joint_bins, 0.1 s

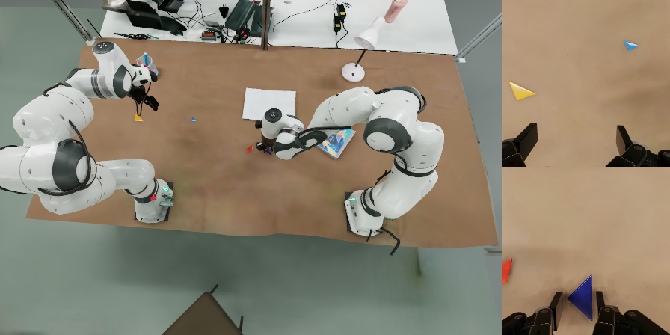R joints 41 29 19 -124 -17 150 60, 268 -43 16, -1 0 -100, 24 -97 0, 39. L joints 7 -28 -6 -155 -2 126 25, 370 543 228, 0 0 -100, -37 -93 0, 88. Camera -209 18 1172, 31 2 -95, 6 -100 0

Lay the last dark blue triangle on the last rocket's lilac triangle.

128 128 128 128 128 128 128 114 128 128 128 128 128 128 128 255
